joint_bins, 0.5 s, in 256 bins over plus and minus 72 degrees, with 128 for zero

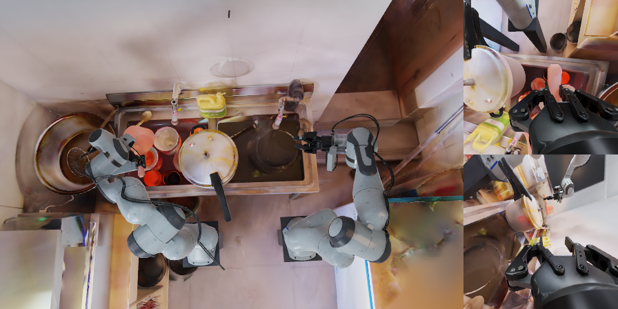R joints 27 -23 -57 -145 53 97 -20, 398 -239 357, 16 96 -22, 38 14 92, 59. L joints -7 -7 43 -125 -1 102 30, 351 518 267, -20 -25 -95, -10 97 -23, 27. Camera 2 0 1794, 24 4 -97, -5 -100 -6

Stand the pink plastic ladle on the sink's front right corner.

122 183 130 130 170 69 120 174 122 132 123 149 100 97 107 0
